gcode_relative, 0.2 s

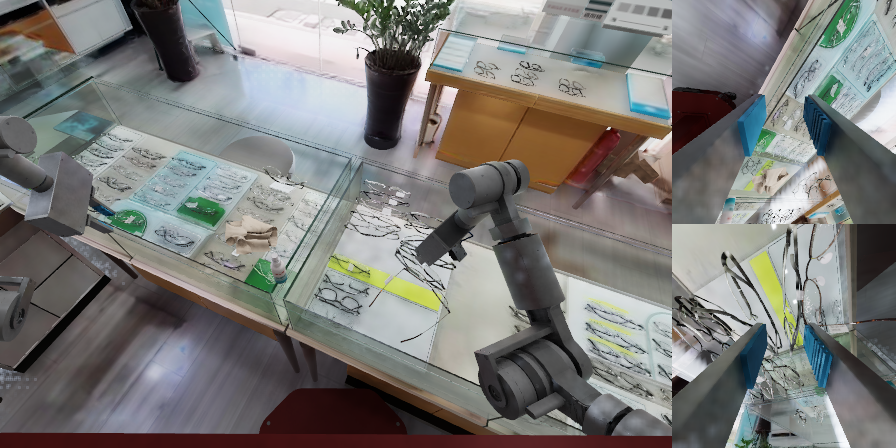R 438 -212 77, 16 15 -98, -67 74 0, 34. L 503 532 104, 22 -6 -97, 96 18 20, 35. Base. Head 0 55. Camera 60 0 704, 59 0 -81, 0 -100 1

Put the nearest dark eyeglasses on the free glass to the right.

T1 G91 G1 X0.6 Y1.0 Z-4.0 A-0.1 B0.0 C0.6 S31.7
T2 G91 G1 X0.0 Y0.0 Z0.0 A0.0 B0.0 C0.0 S35.0
